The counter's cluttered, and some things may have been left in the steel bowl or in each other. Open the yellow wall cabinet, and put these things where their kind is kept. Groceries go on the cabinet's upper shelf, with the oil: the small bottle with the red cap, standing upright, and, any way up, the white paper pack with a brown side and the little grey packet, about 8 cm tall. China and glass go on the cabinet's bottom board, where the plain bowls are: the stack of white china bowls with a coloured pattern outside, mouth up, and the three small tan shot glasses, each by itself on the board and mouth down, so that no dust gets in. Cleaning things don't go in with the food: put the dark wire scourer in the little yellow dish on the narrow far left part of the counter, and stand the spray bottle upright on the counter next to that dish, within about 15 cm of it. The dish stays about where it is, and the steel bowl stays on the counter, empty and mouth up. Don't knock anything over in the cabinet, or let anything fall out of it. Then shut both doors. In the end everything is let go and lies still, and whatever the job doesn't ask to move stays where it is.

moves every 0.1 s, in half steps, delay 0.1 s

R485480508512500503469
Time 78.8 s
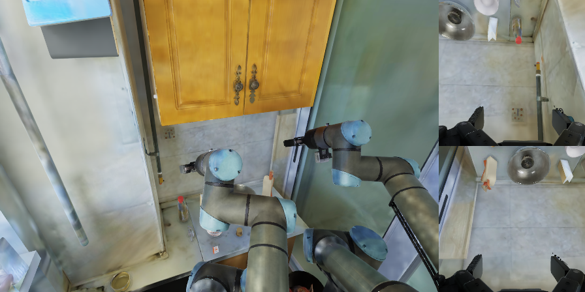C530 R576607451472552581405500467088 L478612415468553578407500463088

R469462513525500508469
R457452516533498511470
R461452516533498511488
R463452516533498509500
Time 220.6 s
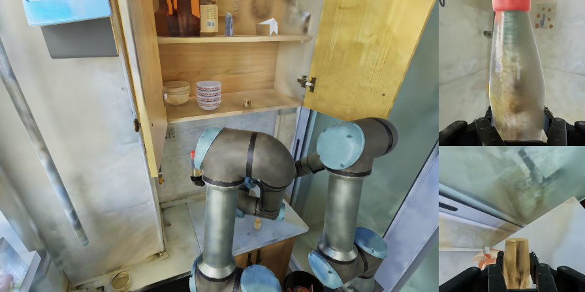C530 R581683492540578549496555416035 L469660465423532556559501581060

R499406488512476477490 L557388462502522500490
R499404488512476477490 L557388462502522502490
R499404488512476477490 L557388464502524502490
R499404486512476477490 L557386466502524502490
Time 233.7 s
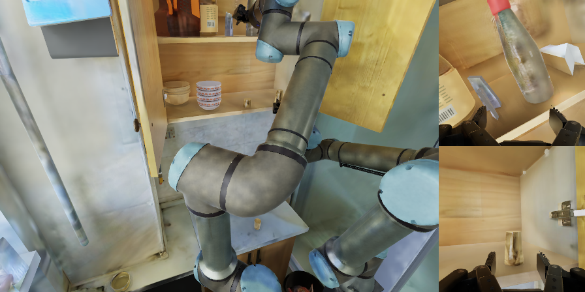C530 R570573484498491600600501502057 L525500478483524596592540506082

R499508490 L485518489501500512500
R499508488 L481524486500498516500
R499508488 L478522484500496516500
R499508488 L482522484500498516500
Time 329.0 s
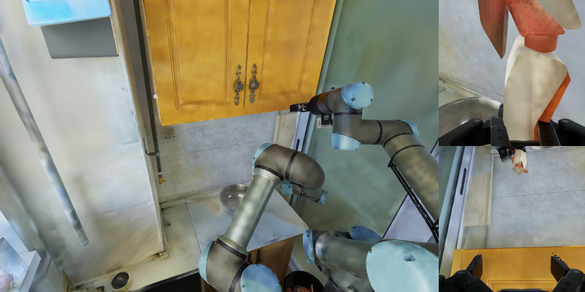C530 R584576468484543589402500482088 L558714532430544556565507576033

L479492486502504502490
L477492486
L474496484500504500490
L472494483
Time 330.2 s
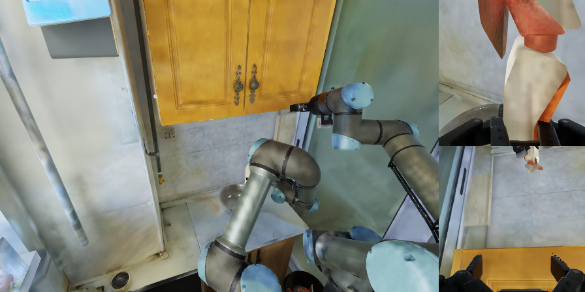C530 R584576468484543589402500482088 L545712523433543560569507572033

L474498482500504500490
L472498483
L474500480500504500490
L474498480
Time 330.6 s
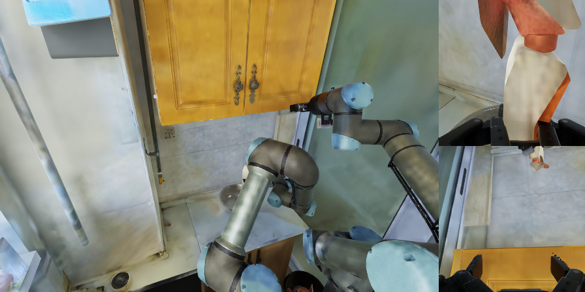C530 R584576468484543589402500482088 L540712519434543562571507570033

L476500484500504500490
L476498484
L476500482
L474500478500502500490
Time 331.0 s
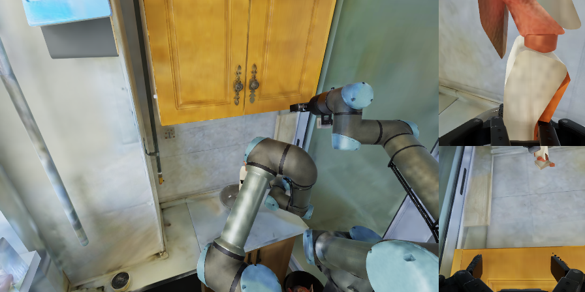C530 R584576468484543589402500482088 L536712516435543563572507569033

L474500480
L474500480500504500490
L474498480
L474498478500504500490
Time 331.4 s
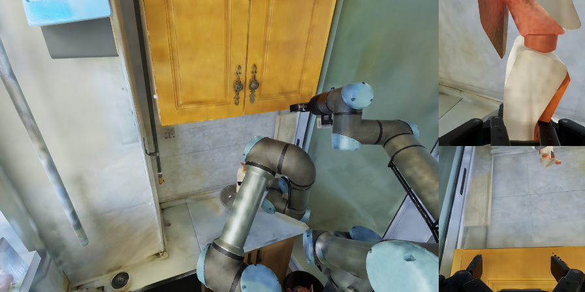C530 R584576468484543589402500482088 L531712512436543564573507568033

L474498480
L474500480500504500490
L474500480
L476500478500504500490
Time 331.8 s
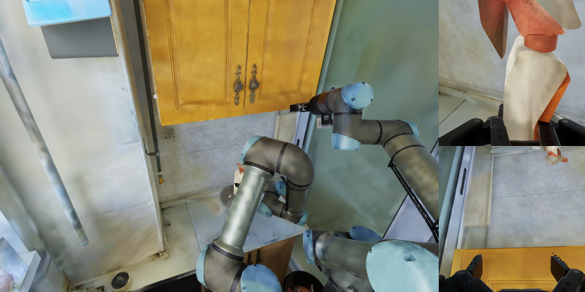C530 R584576468484543589402500482088 L526712508438543565575507566033

L476500478
L476500478500504500490
L474498480
L474498480500504500490
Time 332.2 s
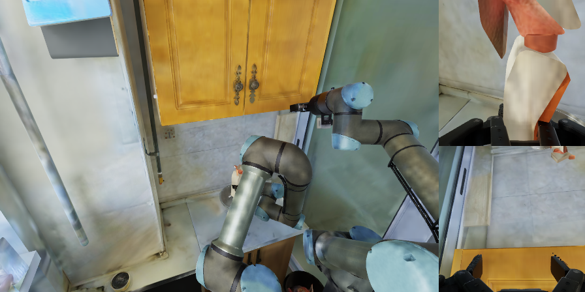C530 R584576468484543589402500482088 L522712504439543567576508565033

L474498480
L484500485
L484500485502502500490
L482500484
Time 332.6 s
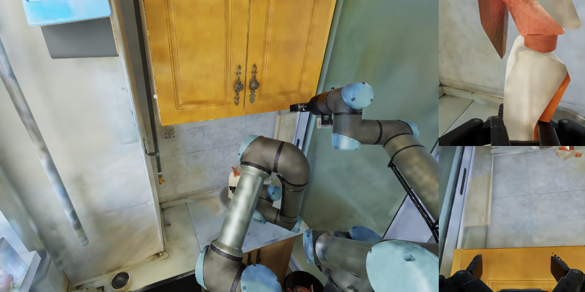C530 R584576468484543589402500482088 L518711501440543568577507564033

L474502478500504500490
L474504478
L474502478500504500490
L476502478
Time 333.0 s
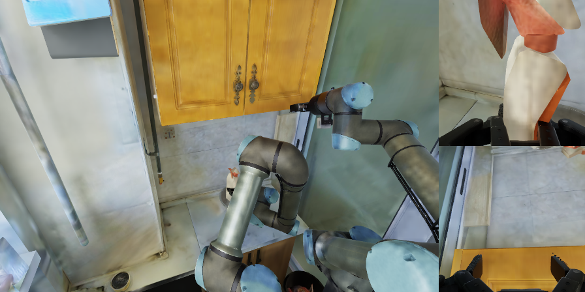C530 R584576468484543589402500482088 L514711498441543569578507562033

L476502478500504500490
L476504478
L483502486
L483504486500502500490
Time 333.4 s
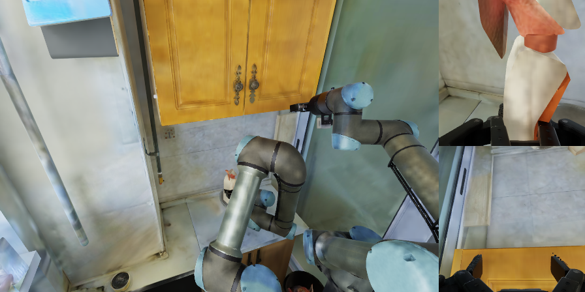C530 R584576468484543589402500482088 L510711494443543570579507560033

L482504484
L476506476500504500490
L476506478
L474506476498504500490
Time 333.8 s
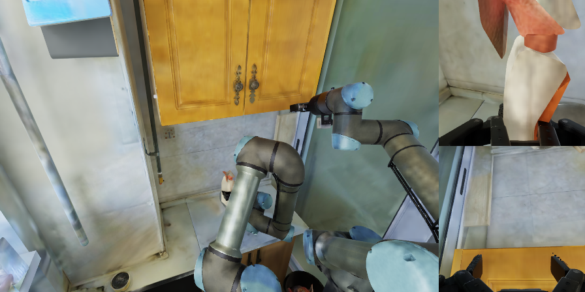C530 R584576468484543589402500482088 L506712491444542571580507559033

L476504478
L476504476498504500490
L476504478
L483504486
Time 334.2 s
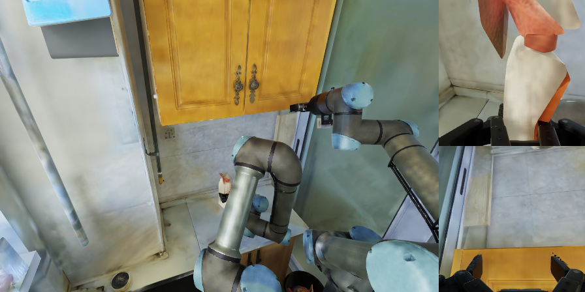C530 R584576468484543589402500482088 L502712487446543572582507557033

L484504485
L482504484500502500490
L476506478500504500490
L476508478
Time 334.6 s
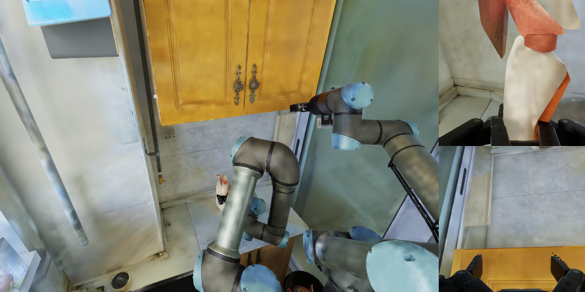C530 R584576468484543589402500482088 L499713484446543573582507557033

L476508476500504500490
L476508476
L474506476
L476506478500502500490
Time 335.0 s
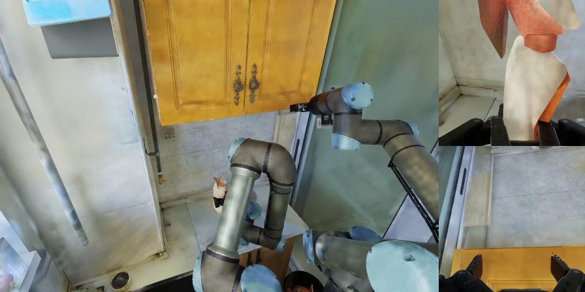C530 R584576468484543589402500482088 L494714480448543574583507555033

L484504485
L484506485500504500490
L482506482
L476508476
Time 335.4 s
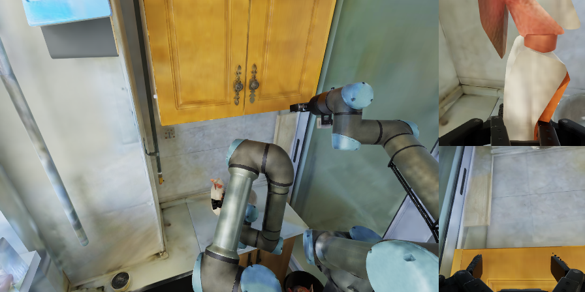C530 R584576468484543589402500482088 L491714477449543575584507553033

L476506478498502500490
L476506478
L476506476498504500490
L478508476
